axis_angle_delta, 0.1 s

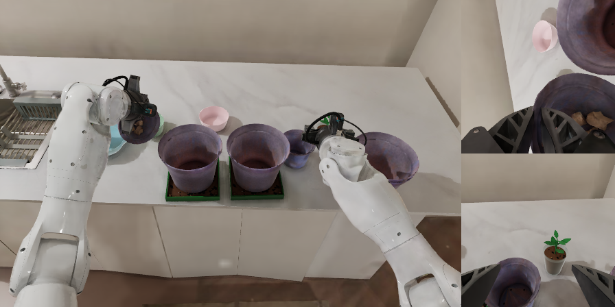R 678 -302 236, 90 -14 -42, -15 -99 0, 69. L 706 209 299, 74 -20 -64, -61 20 -77, 5. Camera 3 1 877, 67 -3 -74, -3 -100 2

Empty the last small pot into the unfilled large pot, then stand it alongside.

right position: 0.0 0.0 0.0; rotation: 0.03 -0.99 -0.11 0.1; gripper: 7.0
left position: 1.6 -3.5 0.0; rotation: -0.03 -0.50 -0.87 1.0; gripper: 0.0
